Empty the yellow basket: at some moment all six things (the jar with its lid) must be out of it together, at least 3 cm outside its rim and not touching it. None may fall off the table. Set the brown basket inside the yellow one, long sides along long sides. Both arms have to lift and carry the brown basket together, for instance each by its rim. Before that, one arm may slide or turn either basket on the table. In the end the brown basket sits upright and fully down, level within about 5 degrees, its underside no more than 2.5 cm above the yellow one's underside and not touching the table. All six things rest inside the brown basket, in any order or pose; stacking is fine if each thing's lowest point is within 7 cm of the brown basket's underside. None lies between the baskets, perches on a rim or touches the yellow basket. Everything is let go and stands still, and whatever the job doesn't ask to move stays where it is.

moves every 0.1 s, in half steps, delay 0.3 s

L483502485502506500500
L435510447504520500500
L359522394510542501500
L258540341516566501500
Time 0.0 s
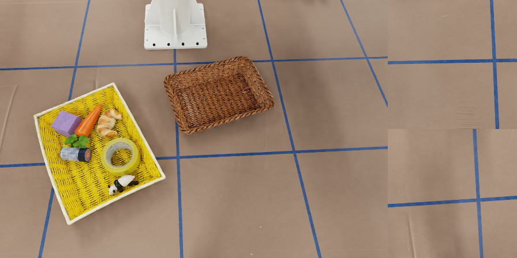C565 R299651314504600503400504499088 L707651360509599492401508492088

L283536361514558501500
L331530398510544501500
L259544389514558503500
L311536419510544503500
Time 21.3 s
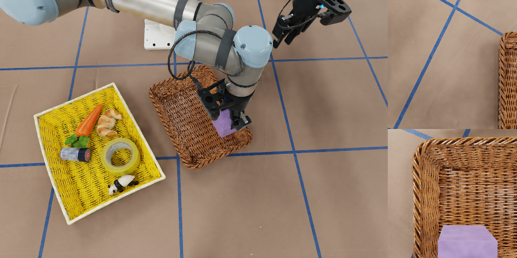C565 R525672334500600500453500588057 L564645387479597488416476451056

R504500504
R504500504
R504500504
R504500502
R504500502
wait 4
R500512498
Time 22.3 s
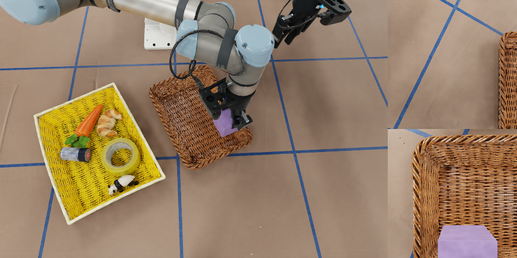C565 R526672335500600500453500588057 L564645387479597488416476451056

R498524496
R497534492
R495542492
R497536492
R496538494
R498540496
R498544498
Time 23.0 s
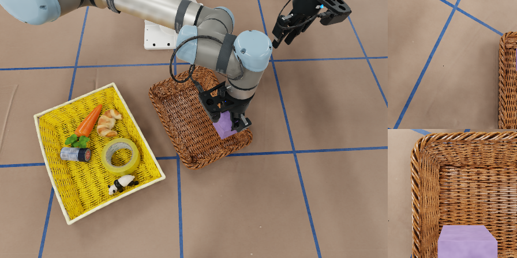C565 R526676334500600500453500588057 L564645387479597488416476451056

R500546498
R500544500
R500540500
R500536500
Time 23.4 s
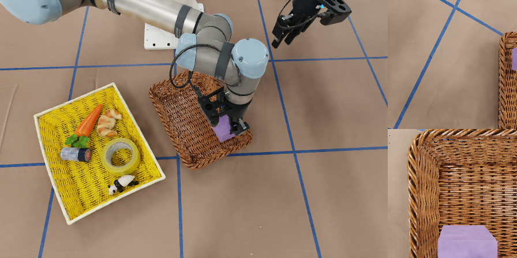C565 R526680334500600500453500588057 L564645387479597488416476451056

R500532500
R500530500
R500522500
R498514500
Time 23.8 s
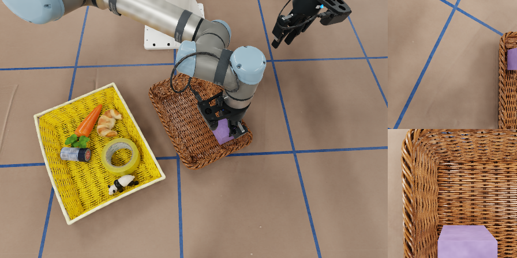C565 R526685334500600500453500588057 L564645387479597488416476451056

R498508500500500498515
R498504500500500498515
R498502500500500500515
R496502500500500500515
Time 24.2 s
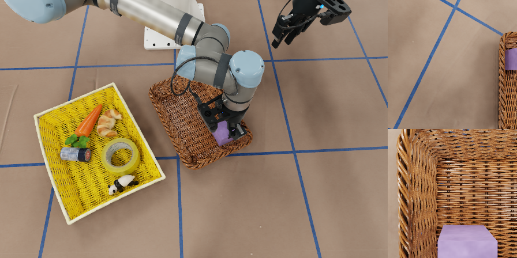C565 R526688334500600500453500588057 L564645387479597488416476451056

R492484499500500500515
R490462499
R466432498500498500474
R444410492500494500474
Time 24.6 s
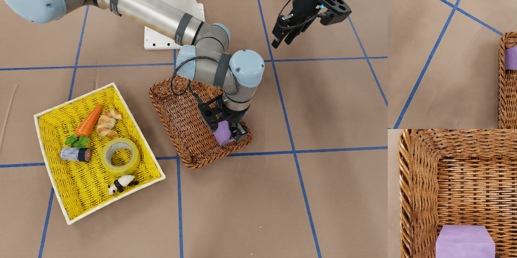C565 R527688334501600500453500588071 L564645387479597488416476451056

R431410489500494502474
R424418491500494502490
R440444492500496502482
R456466495
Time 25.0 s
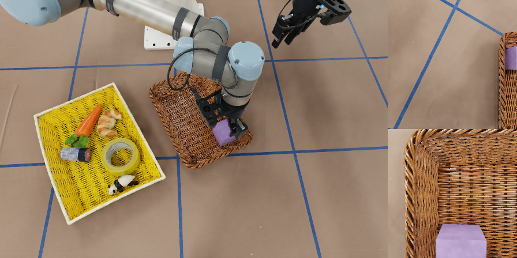C565 R525682334501600500453501588072 L564645387479597488416476451056

R472484496
R482494497
R488498497
R490500497
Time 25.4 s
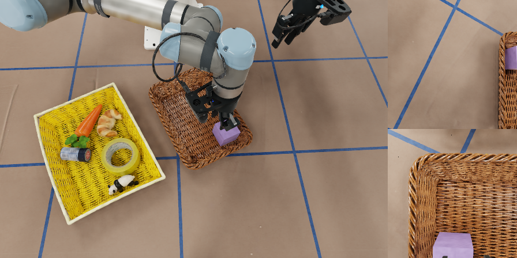C565 R518673333500600500450500587046 L564645387479597488416476451056

R492502497
R492502497
R494502498
R494502498
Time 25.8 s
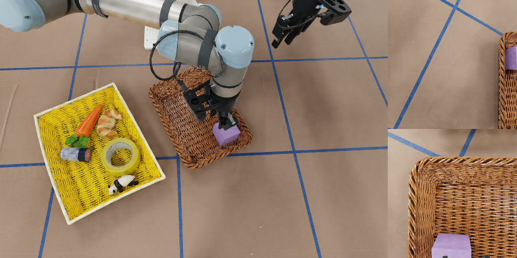C565 R517672333500600500450500587045 L564645387479597488416476451056

R494504498
R494504498
R496504498
R496502498
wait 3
R482506493
R439518480500498500500
R374530463500496500500
R301540450500494500500
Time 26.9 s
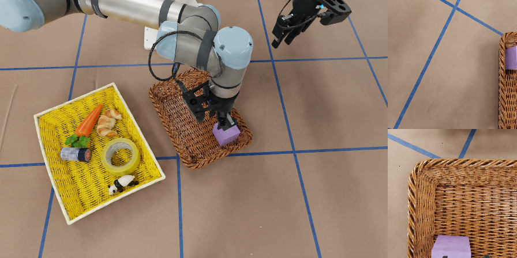C565 R516672333500600500450500587045 L564645387479597488416476451056

R233542446500492500500
R274532457500494500500
R246522465500494500500
R231510478500494500500
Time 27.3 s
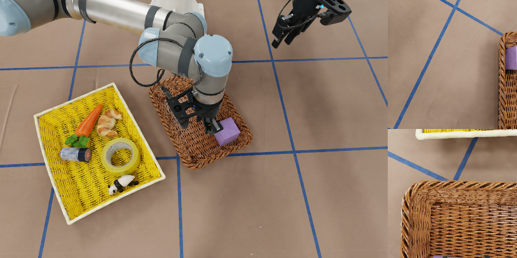C565 R503675329500600500449500586045 L564645387479597488416476451056

R284504487
R278494497500494500500
R297488506
R331486511
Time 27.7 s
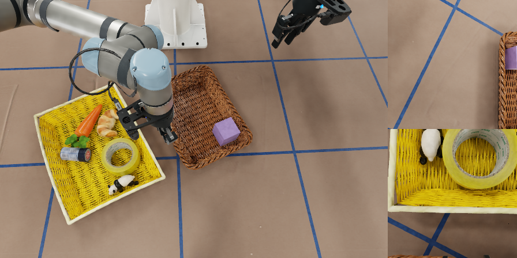C565 R472679324500600500447500585045 L564645387479597488416476451056

R381488510
R427492507
R462494505
R482498503
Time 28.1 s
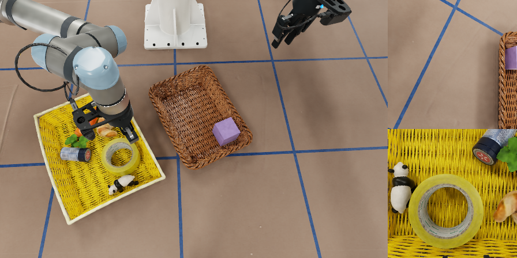C565 R448678324500600500445500584045 L564645387479597488416476451056

R494498502
hold
R504500498
R506500498
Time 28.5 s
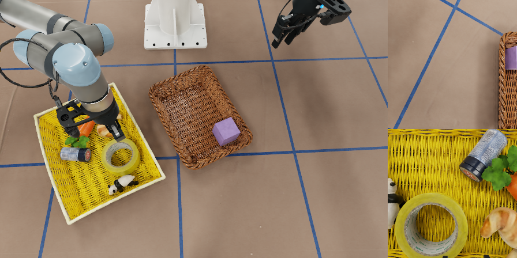C565 R441677325500600500445500583045 L564645387479597488416476451056

R506500498
R508500499
R508502499
R508502499
R508502499
R508500499
R508500501
R508500501
R508500501
R506500500
R506500500
R506500500
R506500500
R506500500
R506500500
R506500500
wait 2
